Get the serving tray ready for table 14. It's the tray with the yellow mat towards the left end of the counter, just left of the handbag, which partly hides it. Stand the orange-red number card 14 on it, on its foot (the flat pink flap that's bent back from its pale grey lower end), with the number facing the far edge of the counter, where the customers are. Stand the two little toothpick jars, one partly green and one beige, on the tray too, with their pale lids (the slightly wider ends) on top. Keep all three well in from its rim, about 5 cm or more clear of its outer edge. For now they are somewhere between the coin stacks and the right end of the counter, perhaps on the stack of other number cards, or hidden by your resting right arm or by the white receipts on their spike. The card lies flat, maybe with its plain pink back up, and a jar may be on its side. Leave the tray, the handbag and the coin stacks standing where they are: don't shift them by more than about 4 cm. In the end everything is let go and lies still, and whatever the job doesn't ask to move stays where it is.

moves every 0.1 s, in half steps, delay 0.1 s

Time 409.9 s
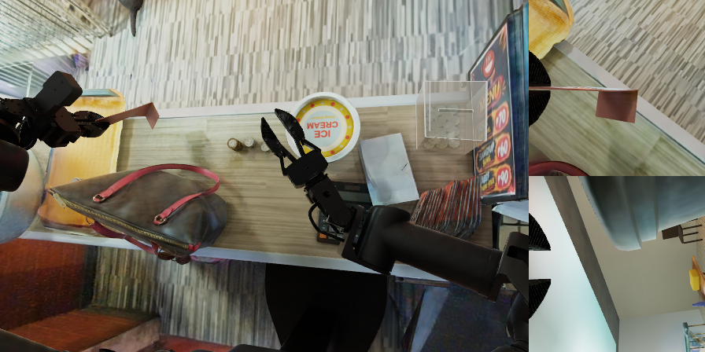C570 R452658306446492584418482445025e559641217 L339654312488597523555526420003e333584218

R503502503 L360520519475504544500
R504502501 L357520502480514539500
R504502501 L357518488484520535500
R503502503 L360518471487528530500
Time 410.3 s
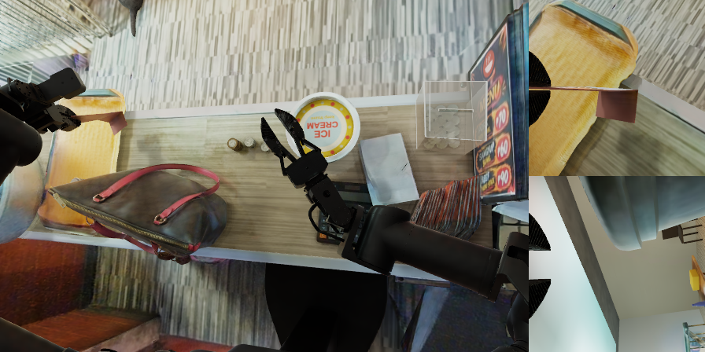C570 R452658306446492584418482445025e559641217 L311658315462591513537528411003e337582222

R503502503 L362514461488534525500
R503502503 L376520456488536522500
L389526458488534520500
R504502501 L424542462489528514500
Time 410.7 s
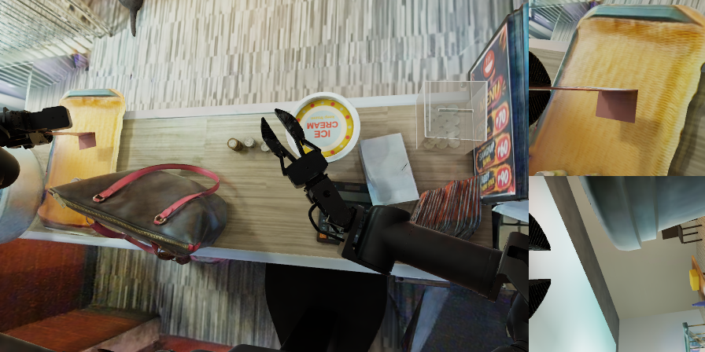C570 R452658306446492584418482445025e559641217 L286662307450585517507524403003e329586214

L451552467489522511500
L479546479490514507500e476540481
L492536486494506503500e478544486
L503528497
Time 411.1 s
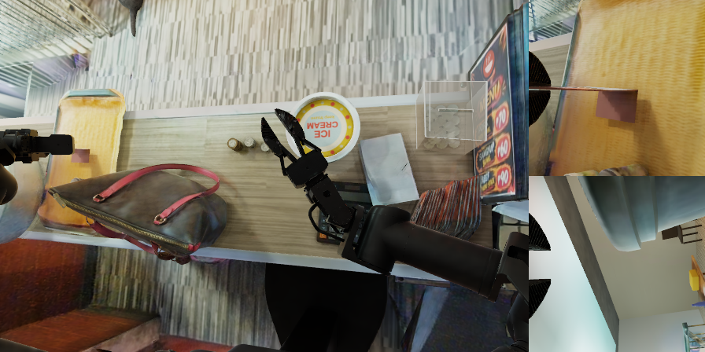C570 R452658306446492584418482446025e559641217 L278671302447583517496518402003e325591210

L504522501
L503512503
L501504501e494512497
L500498503e494510494
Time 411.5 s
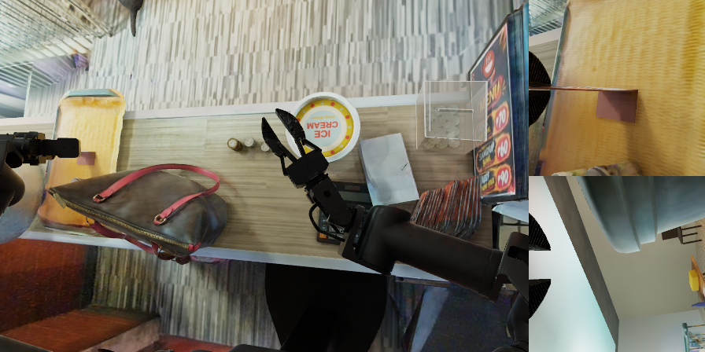C570 R452658306446492584418482446025e559641217 L279673303447583518495517402003e324594209

hold
hold
hold
hold
L500498500500500500533
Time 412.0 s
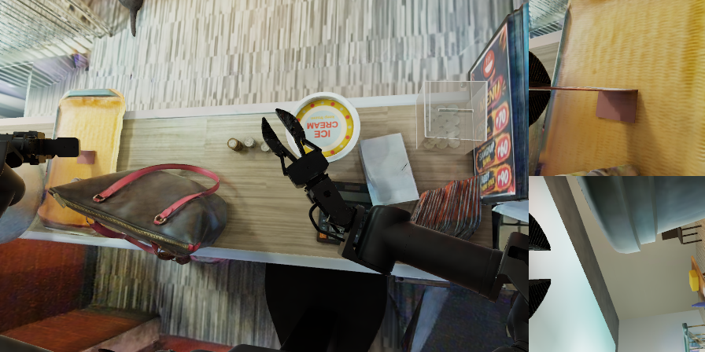C570 R452658306446492584418482446025e559641217 L279674303447583518495518402003e323595209

L500500500500500500533
L500500500500500500526
L500500500500500500510
hold
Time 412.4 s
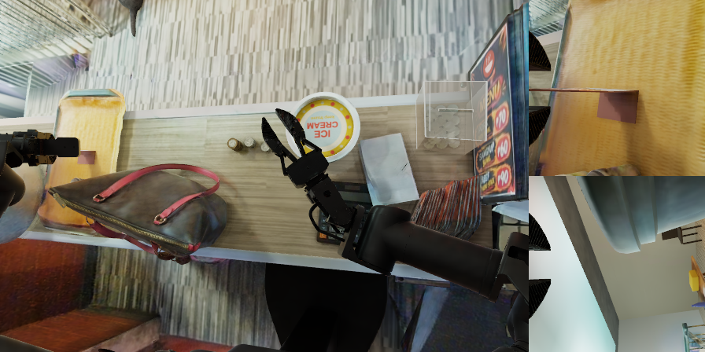C570 R452658306446492584418482446025e559641217 L279673303447583518495518402035e323595209

hold
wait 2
L510486496
L518472493
L528442495
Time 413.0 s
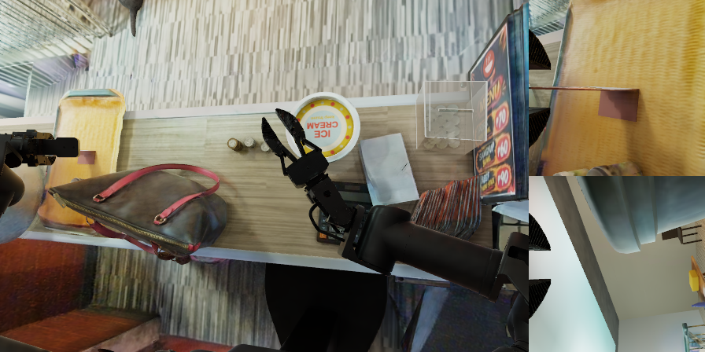C570 R452658306446492584418482446025e559641217 L280671302447583517495517402035e323594207

L530420493e488498470
L528414498e490500473
L530424502
L525442503
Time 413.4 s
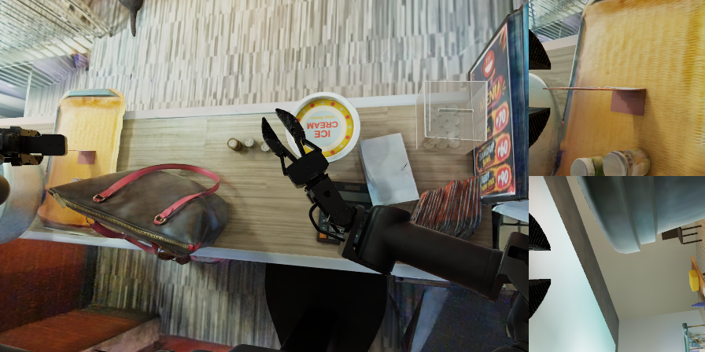C570 R452658306446492584418482446025e559641217 L285656300447583517496517402035e321593203

L520458503
L511478503
L506490503
L504498501
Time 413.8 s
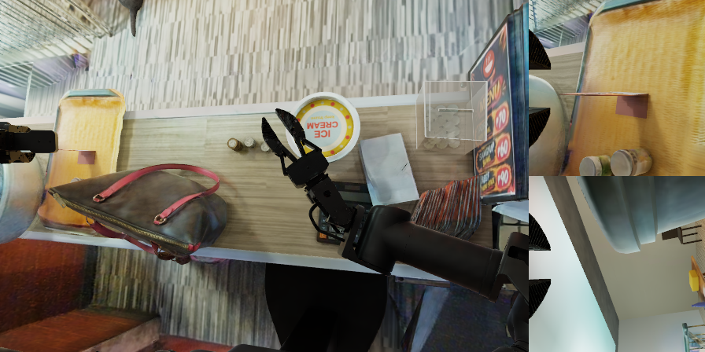C570 R452658306446492584418482446025e559641217 L287651300447583517496518402035e322592202

L504498501
hold
Le497508500
Le497508500
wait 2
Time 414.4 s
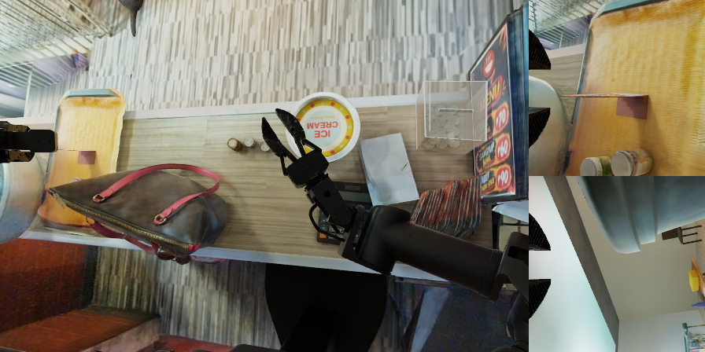C570 R452658306446492584418482446025e559641217 L288650300447583518495518402035e321592202

hold
hold
hold
hold
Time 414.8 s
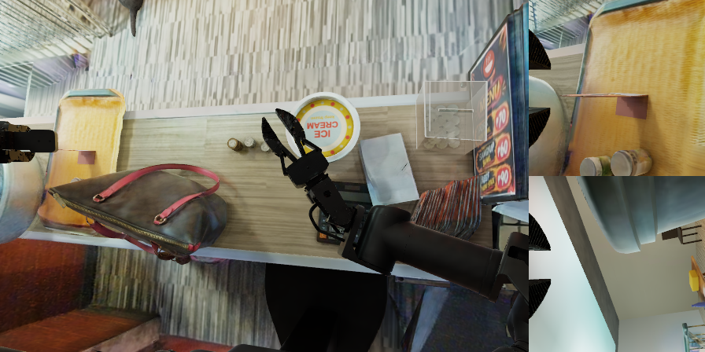C570 R452658306446492584418482446025e559641217 L288650300447583518495518402035e321592202

hold
hold
hold
hold
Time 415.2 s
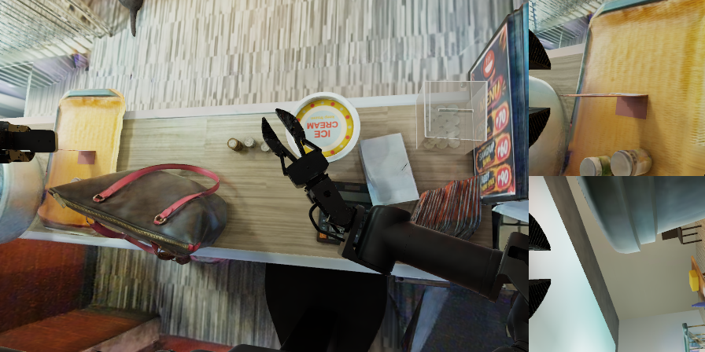C570 R452658306446492584418482446025e559641217 L288650300447583518495518402035e321592202

hold
hold
hold
hold
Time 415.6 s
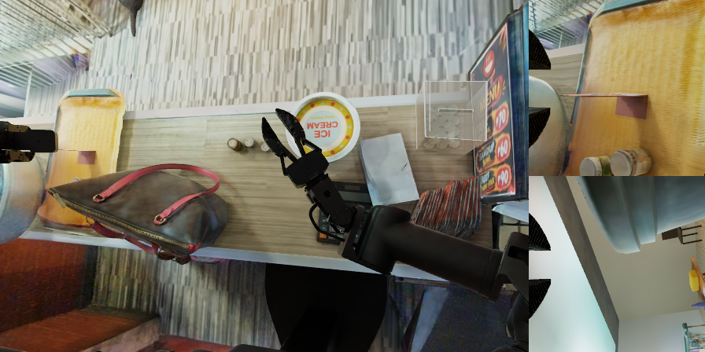C570 R452658306446492584418482446025e559641217 L288650300447583518495518402035e321592202

done
